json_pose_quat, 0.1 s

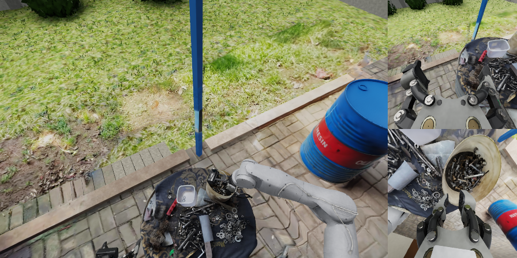R 508 -167 129, 19 19 -96, 71 -71 0, 24. L 456 338 194, 92 -27 -28, -29 -96 0, 121. Camera 222 125 1115, 56 -23 -79, -38 -93 0
{"right": {"position": [0.508, -0.167, 0.129], "rotation": [0.051, -0.915, -0.381, -0.126], "gripper": 0.024}, "left": {"position": [0.456, 0.338, 0.194], "rotation": [0.087, 0.791, -0.115, 0.595], "gripper": 0.121}}

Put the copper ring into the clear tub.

{"right": {"position": [0.472, -0.135, 0.144], "rotation": [0.068, -0.852, -0.505, -0.119], "gripper": 0.023}}
